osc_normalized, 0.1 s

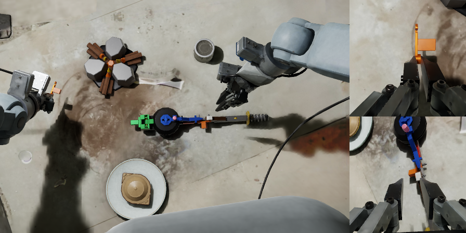R 351 -135 134, -21 50 -84, 89 -25 -38, 23. L 455 326 96, 38 -11 -92, -43 -90 -6, 6. Camera 117 19 1204, 20 -3 -98, -14 -99 0

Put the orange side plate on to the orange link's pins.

[0.014, 0.020, 0.027, 0.034, 0.057, -0.034, 0.55, -0.031, -0.088, 0.015, -0.021, -0.036, -0.022, 1.00]
